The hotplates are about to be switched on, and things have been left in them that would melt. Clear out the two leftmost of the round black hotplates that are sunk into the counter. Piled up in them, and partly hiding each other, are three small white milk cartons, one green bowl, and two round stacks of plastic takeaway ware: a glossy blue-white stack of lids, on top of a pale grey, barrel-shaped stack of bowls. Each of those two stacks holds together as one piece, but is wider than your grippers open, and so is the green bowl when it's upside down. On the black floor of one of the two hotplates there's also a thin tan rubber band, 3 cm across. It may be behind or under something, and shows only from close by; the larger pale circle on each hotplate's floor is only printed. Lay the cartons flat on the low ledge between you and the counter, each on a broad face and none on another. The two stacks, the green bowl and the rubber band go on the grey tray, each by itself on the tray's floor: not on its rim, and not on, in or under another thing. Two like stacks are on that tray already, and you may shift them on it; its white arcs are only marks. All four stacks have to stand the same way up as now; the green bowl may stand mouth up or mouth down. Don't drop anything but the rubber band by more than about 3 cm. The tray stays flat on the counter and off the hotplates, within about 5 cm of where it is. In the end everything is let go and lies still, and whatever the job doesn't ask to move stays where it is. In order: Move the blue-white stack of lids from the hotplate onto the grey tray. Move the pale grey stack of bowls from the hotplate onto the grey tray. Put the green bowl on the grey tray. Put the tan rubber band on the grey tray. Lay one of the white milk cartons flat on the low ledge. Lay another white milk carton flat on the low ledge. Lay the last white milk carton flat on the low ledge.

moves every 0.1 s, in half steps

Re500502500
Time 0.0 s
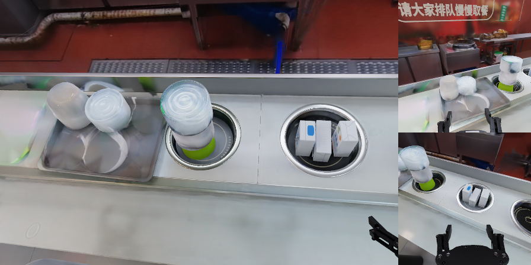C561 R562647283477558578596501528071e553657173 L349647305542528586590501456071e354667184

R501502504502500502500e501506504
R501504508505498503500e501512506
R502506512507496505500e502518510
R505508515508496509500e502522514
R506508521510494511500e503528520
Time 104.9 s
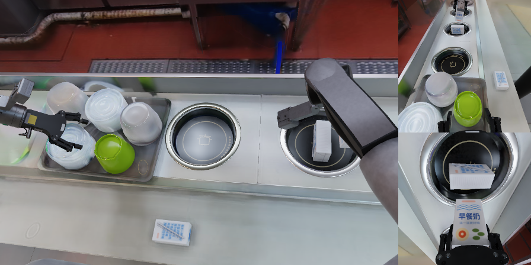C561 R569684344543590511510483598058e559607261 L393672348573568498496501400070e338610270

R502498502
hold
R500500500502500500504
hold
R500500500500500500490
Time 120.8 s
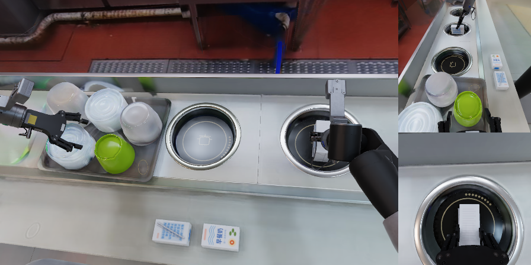C561 R556708352508588547598500482035e573636245 L393672348573568498496501400070e338610270

R500500500500500500492
R500500500500500500492
R500488500
R500476500
R502466502
R501460506
R501460506
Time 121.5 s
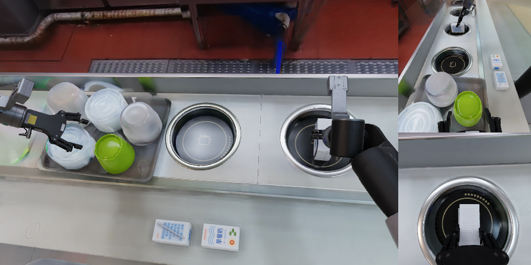C561 R556704351508589546598500482035e573635245 L393672348573568498496501400070e338610270

R501462504
R501462504
R501460504
R499460504
R501460504
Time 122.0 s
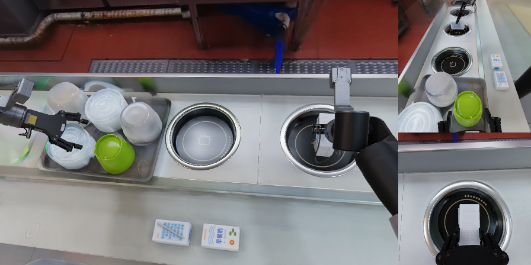C561 R556697351508589546598500482035e573633245 L393672348573568498496501400070e338610270

R501460504
R501460504
R501458506
R501464506
R501476506
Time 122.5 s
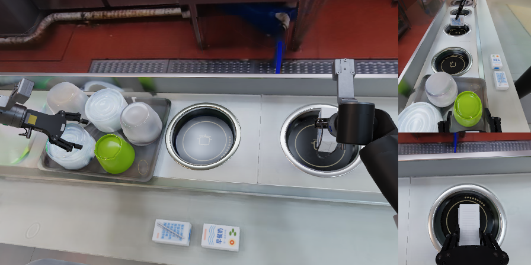C561 R556690351508588546598500482035e573632245 L393672348573568498496501400070e338610270

R501488504
R501492504
R501492504
R500492502
R500492502
R500494502
hold
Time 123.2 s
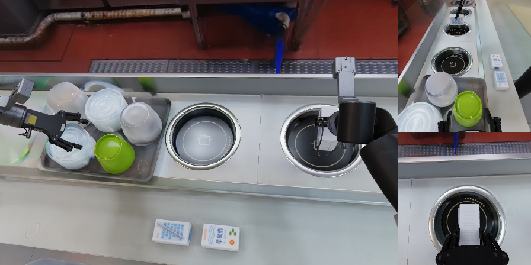C561 R556689352508588546598500482035e573632244 L393672348573568498496501400070e338610270

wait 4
Re500500500
R497500496502496502490e503502491
R494502491505494505490e507504479
R493504483505492507490e509506468
R492506477508490509490e511510458
R487504470508486511490e512510447
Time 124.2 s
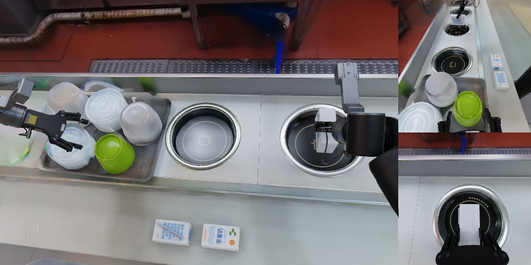C561 R554688349500585552599506490035e575633237 L393672348573568498496501400070e338610270

R483504460510484512490e512510439
R480502453510482511490e509510432
R476502443510480511490e506508426
R471502436508478511490e501506423
R470502428506478511490e499506421
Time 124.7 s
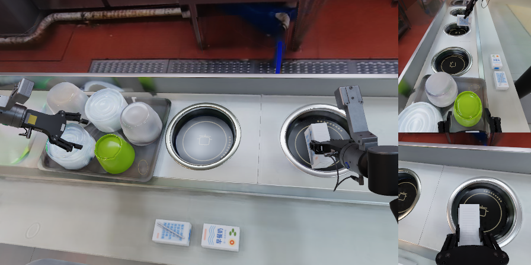C561 R548687336482579558598515510035e577635220 L393672348573568498496501400070e338610270

R464502421504476510490e493504420
R462502415503476508490e489500419
R459502412501476508490e485498421
R459504410499476506490e482496426
R461504411497478505490e478496431
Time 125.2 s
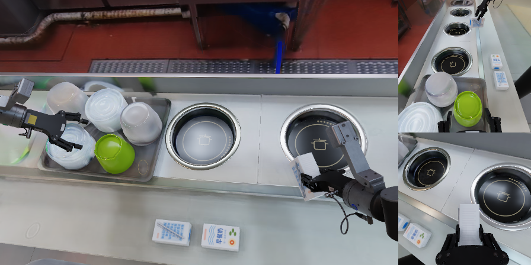C561 R538687315465577553592520532035e573635201 L393672348573568498496501400070e338610270

R461504413497480505490e477494437
R464506421494482503490e476492443
R468506428494484503490e480492453
R474506441494486503490e482494463
R481506457496490501490e485496472
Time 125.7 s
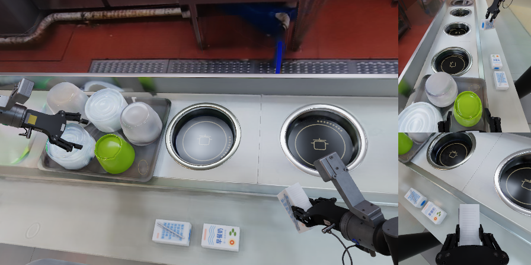C561 R530688297456578544586523545035e569634189 L393672348573568498496501400070e338610270

R488504474e491496483
R494502487e497498492
R497502494
hold
R496500499
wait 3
R487508496495498509490e503496506
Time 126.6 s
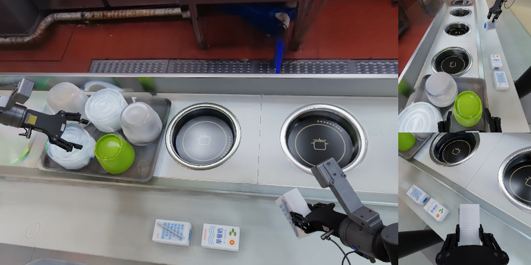C561 R529688295455578543585524546035e568633188 L393672348573568498496501400070e338610270

R460526490489498530490e509488515
R436548482481502554490e513478528
R431564473473510569490e517474540
R447578472466522577490e520474549
R477594473463538573490e521480555
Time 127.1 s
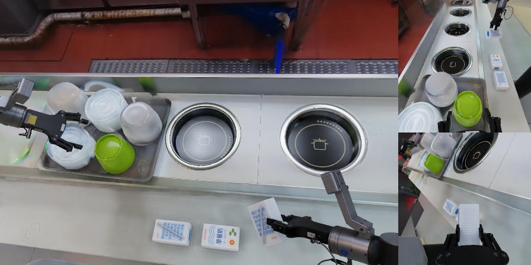C561 R514699292423549540562573530035e571629195 L393672348573568498496501400070e338610270

R513610471465548557490e519488552
R538618461466548540490e514496546
R546606458472540525490e512500536
R533574464480526512490e506502523
R511534478490510504490e502500510
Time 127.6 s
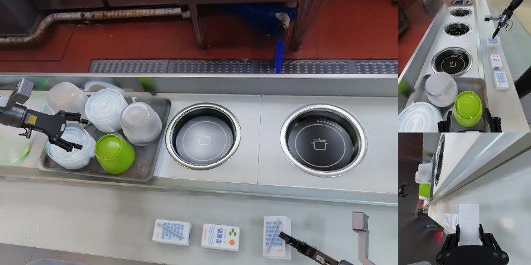C561 R522720286428539557544590495035e574627204 L393672348573568498496501400070e338610270

R501508492
hold
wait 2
R498512498
R500526498
R500532498
